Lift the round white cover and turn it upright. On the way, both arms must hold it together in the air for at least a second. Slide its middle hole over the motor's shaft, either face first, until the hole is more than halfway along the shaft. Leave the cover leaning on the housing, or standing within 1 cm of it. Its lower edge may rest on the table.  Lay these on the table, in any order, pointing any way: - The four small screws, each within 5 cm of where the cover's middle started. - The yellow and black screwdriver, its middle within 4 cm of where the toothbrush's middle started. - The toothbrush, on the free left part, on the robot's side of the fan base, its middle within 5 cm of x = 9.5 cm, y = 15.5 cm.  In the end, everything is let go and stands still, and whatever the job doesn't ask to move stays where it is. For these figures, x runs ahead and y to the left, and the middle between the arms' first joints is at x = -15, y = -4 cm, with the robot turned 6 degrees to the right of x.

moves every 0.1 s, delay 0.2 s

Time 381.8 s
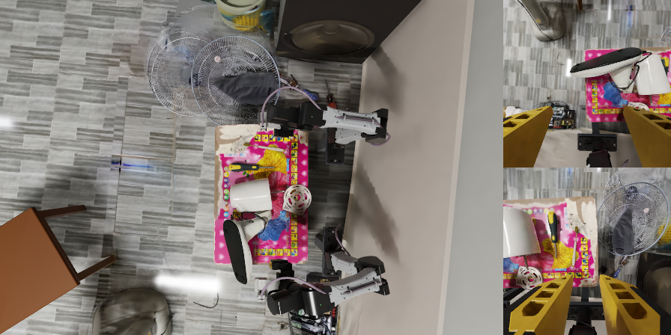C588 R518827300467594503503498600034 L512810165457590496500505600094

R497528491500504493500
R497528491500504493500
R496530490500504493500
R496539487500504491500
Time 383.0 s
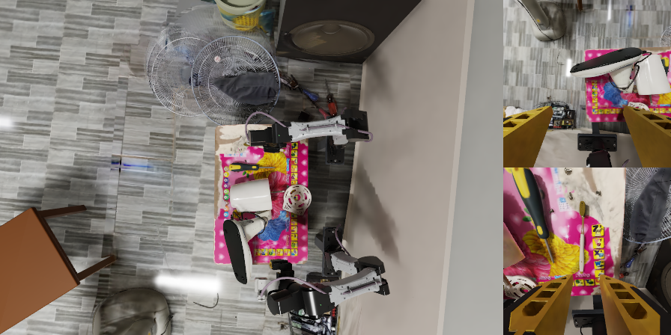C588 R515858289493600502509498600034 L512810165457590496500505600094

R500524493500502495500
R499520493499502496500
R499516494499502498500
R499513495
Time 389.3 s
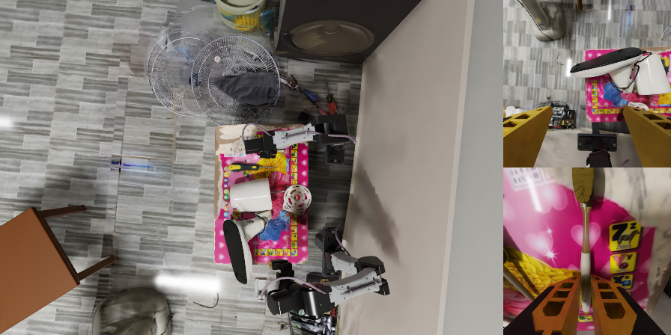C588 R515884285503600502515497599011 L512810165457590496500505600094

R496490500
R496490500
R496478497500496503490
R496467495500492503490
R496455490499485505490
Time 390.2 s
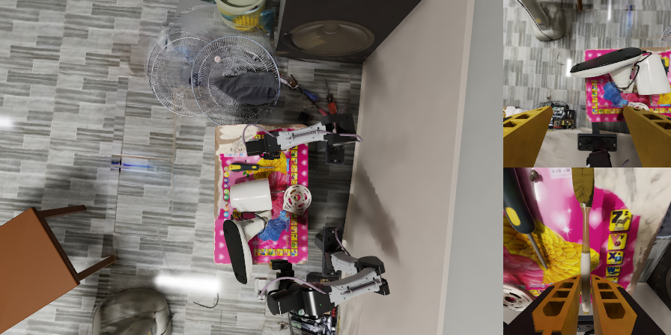C588 R518871282506600503502497600011 L512810165457590496500505600094

R503463476499473505490
R504466474498473505490
R504468472498473505490
R504471469498473505490
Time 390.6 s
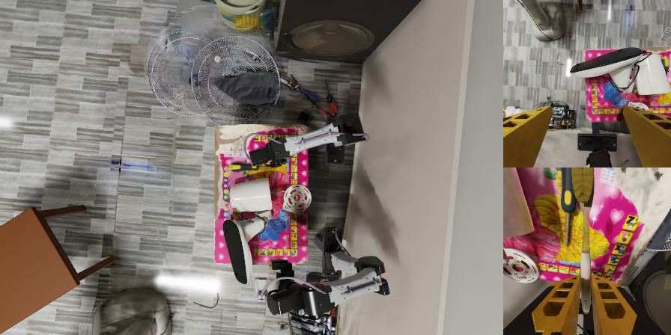C588 R521859275505600504475497597011 L512810165457590496500505600094

R506473467498473505490
R507477464498474505490
R507479463498474504490
R507483460498475504490
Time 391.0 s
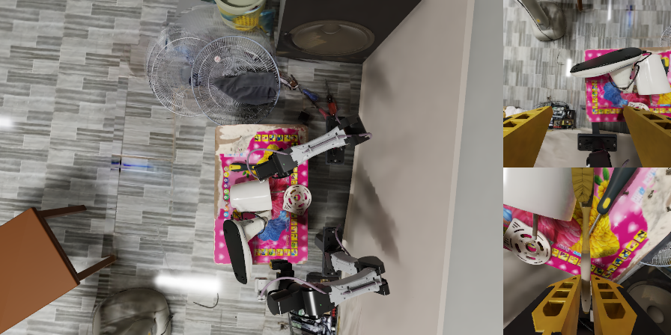C588 R525852265503600504449498586011 L512810165457590496500505600094

R507487459498475503490
R505494471499482501490
R505500471500484500490
R506502466501484500490
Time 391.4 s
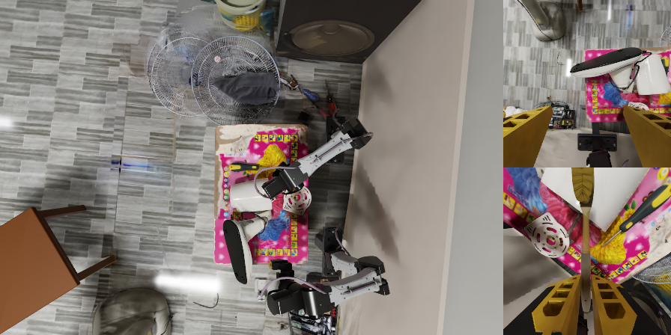C588 R528846252498600502428497570011 L512810165457590496500505600094

R507502463500484500490
R507504462500490500490
R506505461500495500490
R507507457
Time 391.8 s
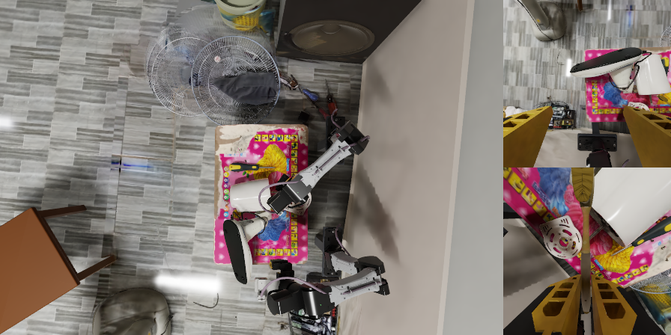C588 R531847242499600503418498557011 L512810165457590496500505600094

R504506470
R503508470
R502509465499503501490
R503512457
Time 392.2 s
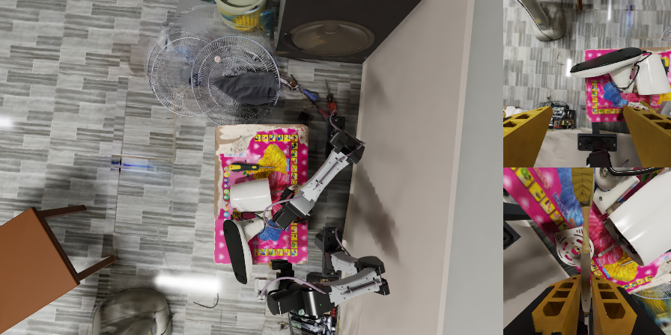C588 R534849231500600503415498552011 L512810165457590496500505600094

R502510468
R500512468499503501490
R499513464499503501490
R499518457
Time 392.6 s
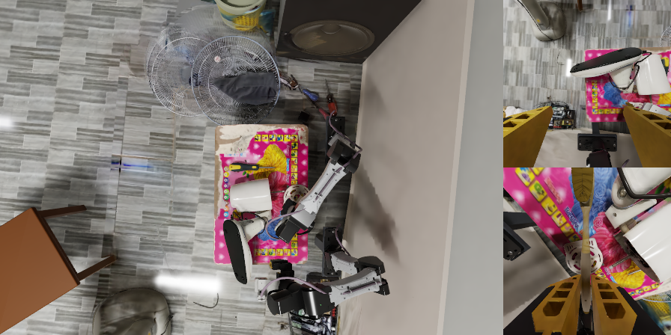C588 R536852220500600504415498553011 L512810165457590496500505600094

R500516469
R498518470
R495519467
R494524460
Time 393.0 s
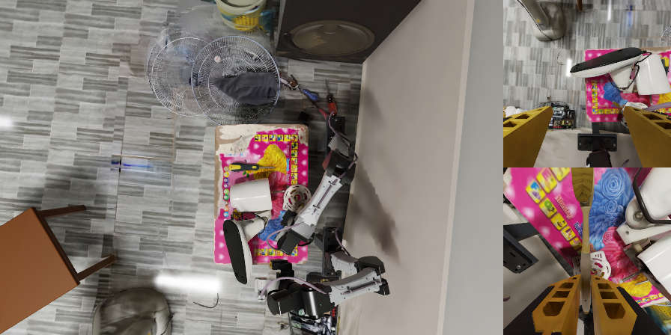C588 R537857210500600504416498554011 L512810165457590496500505600094

R497521471
R495524474
R492526472
R491530469
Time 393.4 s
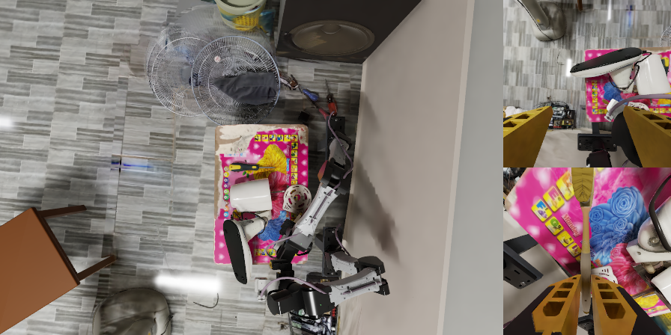C588 R536863201500600504416498554011 L512810165457590496500505600094

R495526478
R495524483
R494521485
R494521485
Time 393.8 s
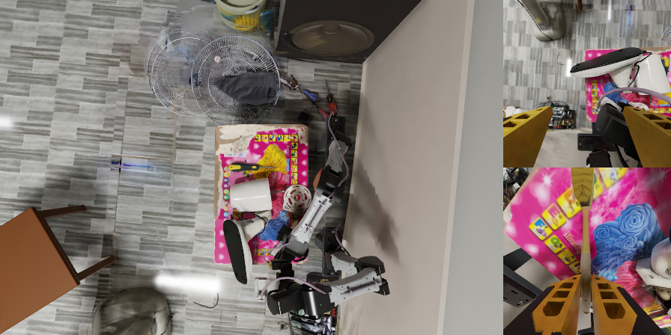C588 R534871194500600505416498555011 L512810165457590496500505600094

R495522488
R496517490
R497515492
R498513493
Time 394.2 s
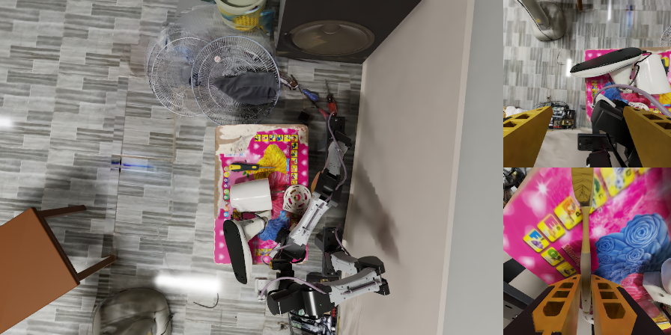C588 R533876191500600504416498555011 L512810165457590496500505600094

R498514494
R500517497
R501518499
R502519501
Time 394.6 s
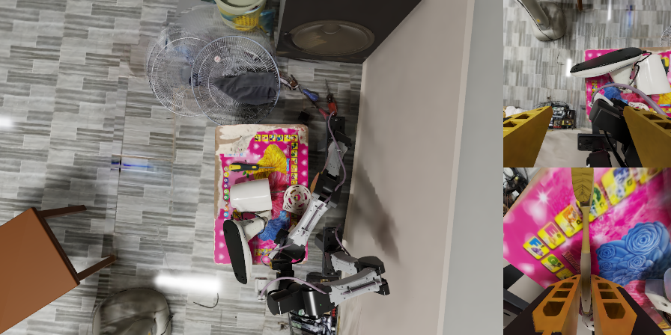C588 R532878189499600502416498555011 L512810165457590496500505600094

R503520502
R503520503
R503518503
R503516503
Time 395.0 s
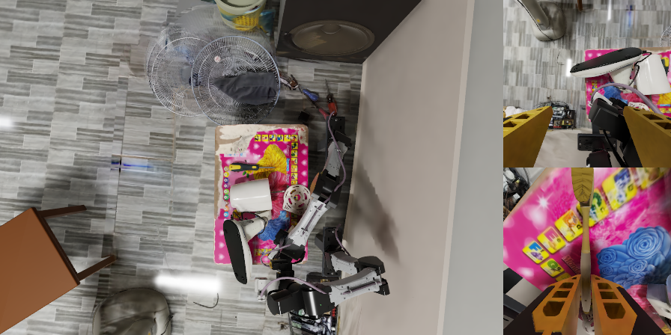C588 R531879189498600501416498555011 L512810165457590496500505600094

R503515503
R503515503
R503515503
R503512503502500499520
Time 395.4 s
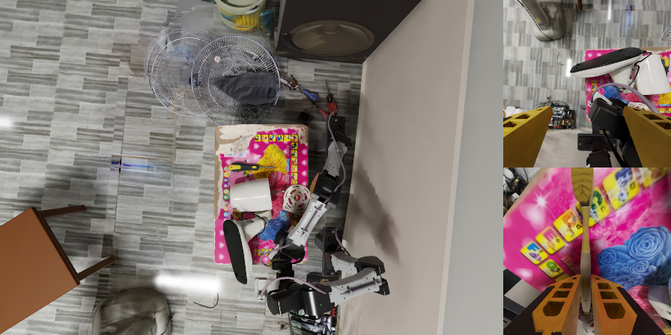C588 R531880189498600501416498555011 L512810165457590496500505600094

R502508501501500500520
R501502500500500500514
hold
hold
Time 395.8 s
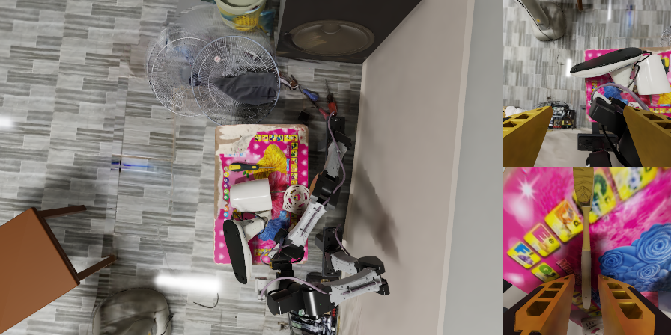C588 R532883189499600503416498555029 L512810165457590496500505600094

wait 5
R500497500
R500495500
R501483502500501500524
R503470504500502500524
R509454513498506500511
R513439517494509502500
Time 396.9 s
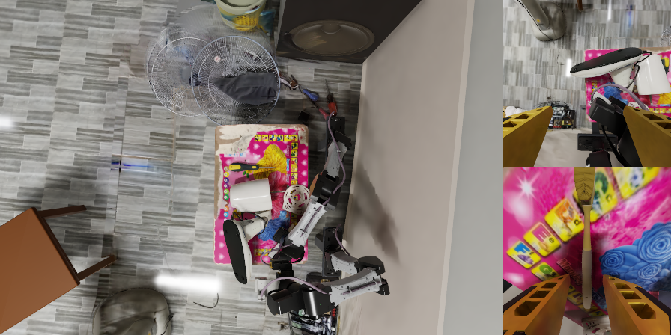C588 R533883191500600505417498555047 L512810165457590496500505600094

R517426530491513503500
R518423538491515502500
R511431546492518501500
R505442552493519500500
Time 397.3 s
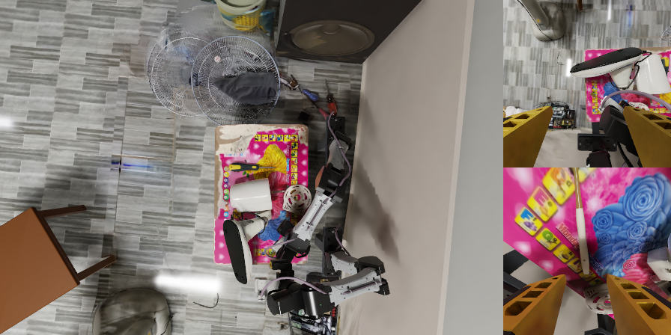C588 R538871199501600505422498562053 L512810165457590496500505600094

R493456551494519500500
R485465546495517500500
R483470540495515500500
R489478529496510500500
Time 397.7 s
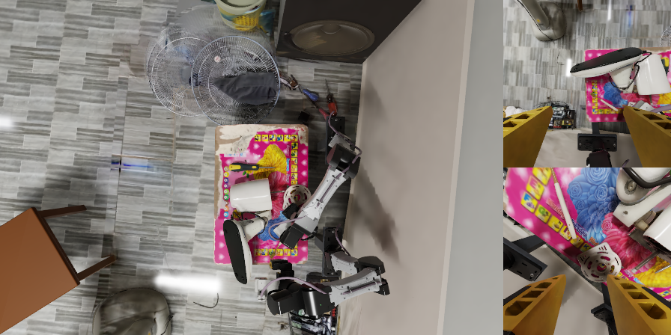C588 R539856215502600500434501575053 L512810165457590496500505600094

R486479528496509500500
R482480530496510500500
R476480536496512500500
R483481529496508501500
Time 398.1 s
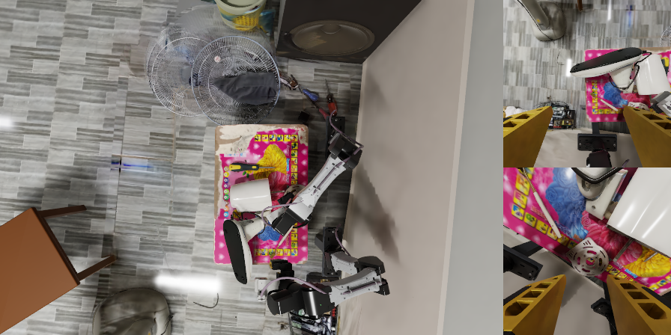C588 R533852225502600497445504583053 L512810165457590496500505600094

R482483526496507501500
R479485527495507501500
R472486532495509501500
R479486525496507501500
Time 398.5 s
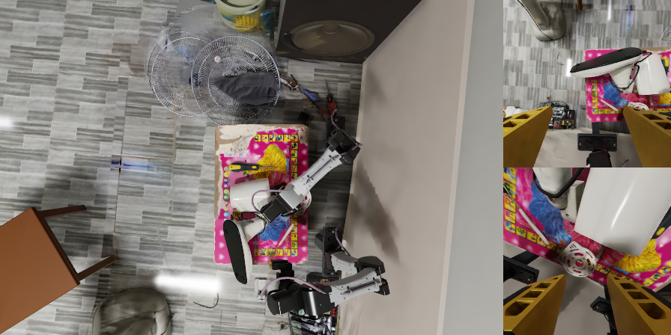C588 R525850233503600496456505590053 L512810165457590496500505600094

R480488523496506501500
R476490522496506502500
R468492527496509502500
R474492521497506501500
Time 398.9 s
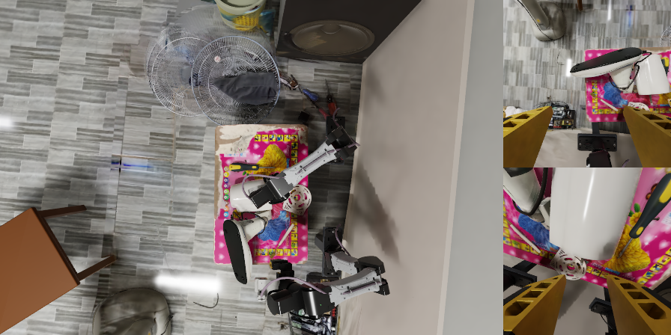C588 R518850242504600493467507594053 L512810165457590496500505600094

R473496519496506501500
R472500519496506501500
R466502524496508501500
R471500518496506503500
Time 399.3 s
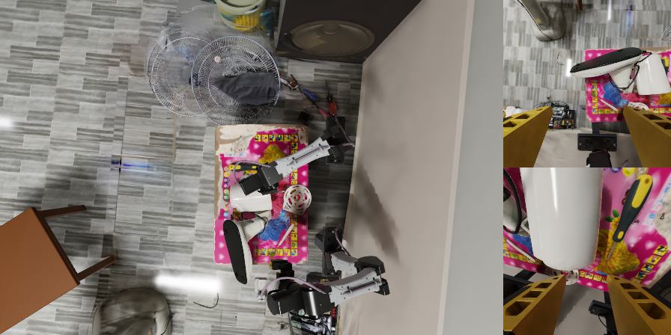C588 R510851250504600492477509597053 L512810165457590496500505600094

R471503516496505503500
R471507516496505503500
R467513520496507503500
R474508517497505502500
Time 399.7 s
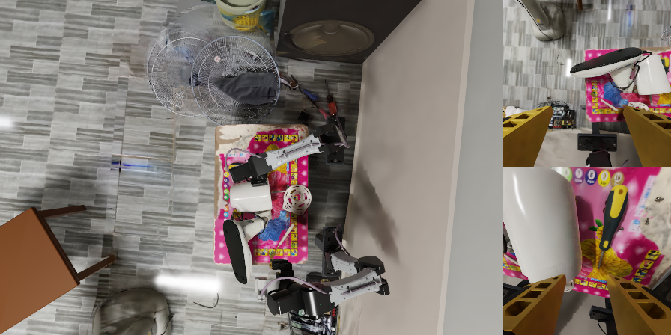C588 R502856257504599490486511598053 L512810165457590496500505600094

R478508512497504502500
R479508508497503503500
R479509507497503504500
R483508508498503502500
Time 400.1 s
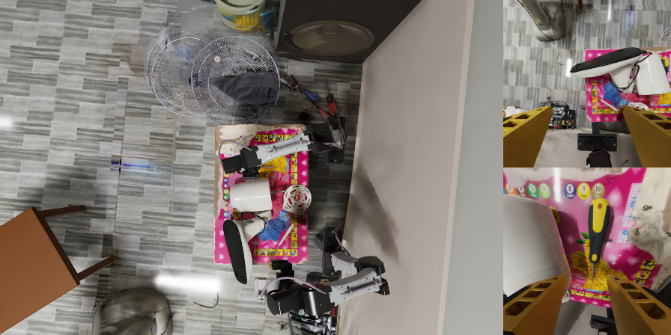C588 R495862262504599488494512599053 L512810165457590496500505600094

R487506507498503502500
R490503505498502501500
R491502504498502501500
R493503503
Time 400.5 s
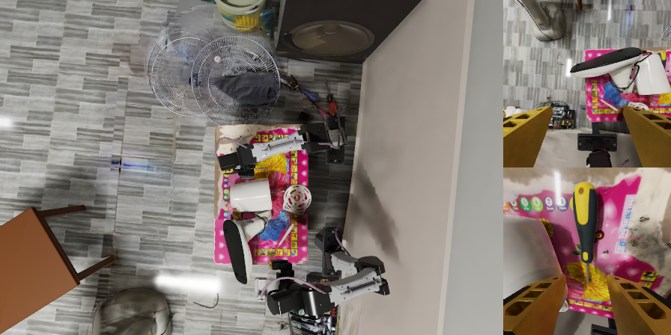C588 R491867264503599487497513599053 L512810165457590496500505600094

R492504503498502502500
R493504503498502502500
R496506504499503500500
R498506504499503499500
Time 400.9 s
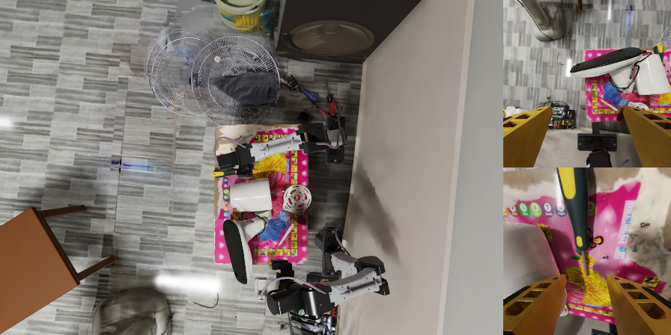C588 R489869264501599486497514599053 L512810165457590496500505600094

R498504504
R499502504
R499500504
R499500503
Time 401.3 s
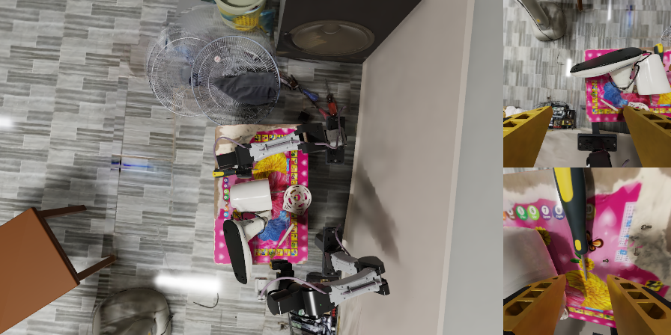C588 R489870264501599486498514599053 L512810165457590496500505600094

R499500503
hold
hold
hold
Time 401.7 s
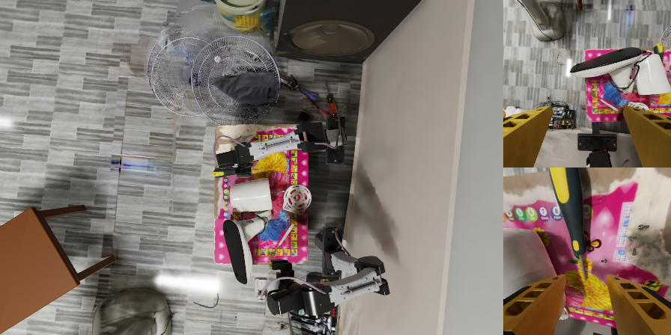C588 R489870265501599485500515599053 L512810165457590496500505600094

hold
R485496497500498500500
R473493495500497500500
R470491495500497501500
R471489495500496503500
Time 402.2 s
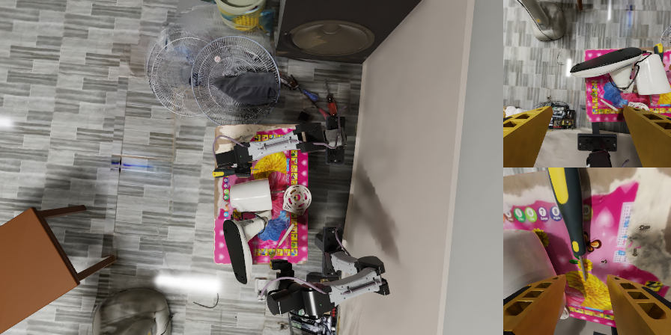C588 R487871265503599485500515599053 L512810165457590496500505600094

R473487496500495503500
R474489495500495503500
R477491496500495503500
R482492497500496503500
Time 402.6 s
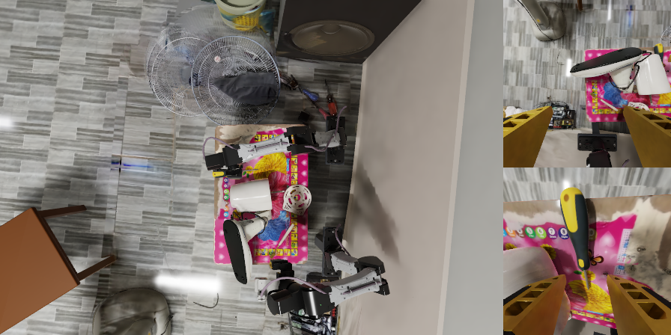C588 R478870263503599485498515599053 L512810165457590496500505600094

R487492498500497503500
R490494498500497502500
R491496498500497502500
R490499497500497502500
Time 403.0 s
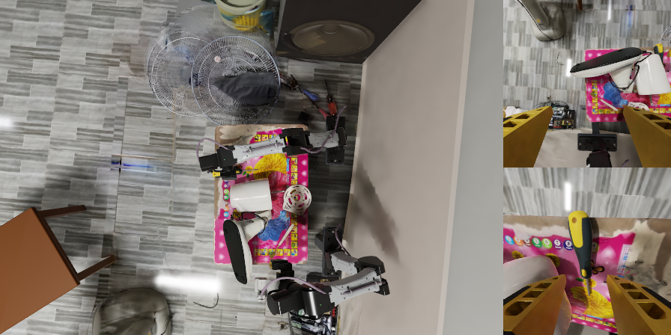C588 R474869262503599485497515599053 L512810165457590496500505600094

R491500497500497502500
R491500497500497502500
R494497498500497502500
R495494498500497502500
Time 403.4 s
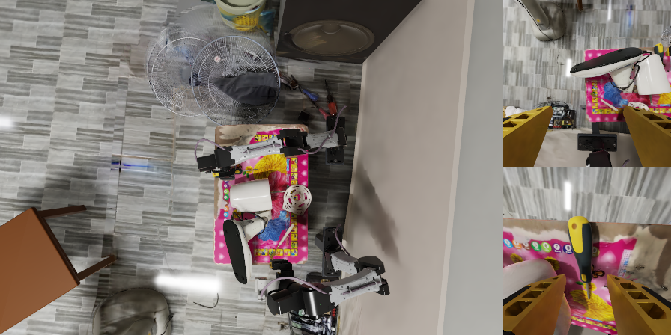C588 R472871262503599485496515599053 L512810165457590496500505600094

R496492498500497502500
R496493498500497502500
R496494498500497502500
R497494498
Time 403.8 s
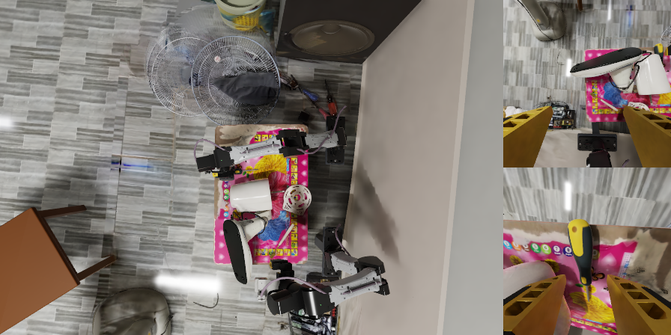C588 R471872262503599485495515599053 L512810165457590496500505600094

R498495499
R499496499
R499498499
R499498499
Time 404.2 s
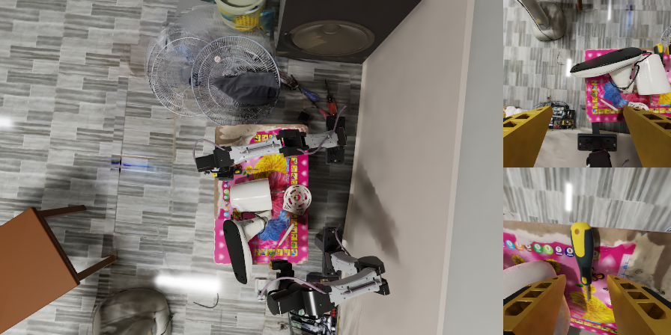C588 R470871261502599485493515599053 L512810165457590496500505600094

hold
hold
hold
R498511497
